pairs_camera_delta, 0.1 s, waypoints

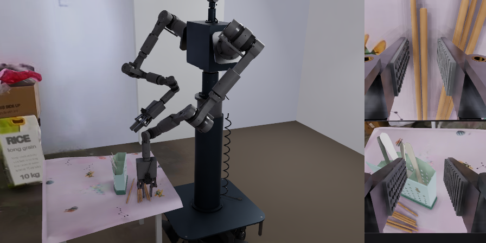R -257 38 1929, -68 68 -27, -53 -20 82, 36. L -175 360 1789, -2 91 42, -97 8 -22, 27. Base. Head 0 60. Camera 967, 0 -94 -34

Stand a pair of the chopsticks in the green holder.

R: position x=-1 y=+1 z=+0 rotation rx=+0.2 ry=+0.1 rz=+0.0 grip=+2 | L: position x=+1 y=-1 z=+0 rotation rx=+0.0 ry=+0.7 rz=+0.0 grip=-27 | base forward=+0 left=+0 turn_left=+0.0 | head pan=+0.0 tilt=-0.1
